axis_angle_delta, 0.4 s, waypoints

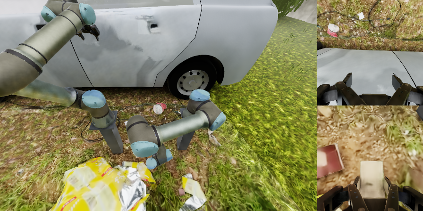R -154 -36 36, 35 -10 -93, -30 -95 -1, 56. L 377 376 900, 45 0 -89, 0 100 0, 88. Camera -562 -7 1248, 67 -7 -74, -7 -100 3

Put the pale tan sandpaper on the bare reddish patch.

right position: 0.7 -0.4 -1.7; rotation: -0.72 -0.69 0.06 0.2; gripper: 4.7
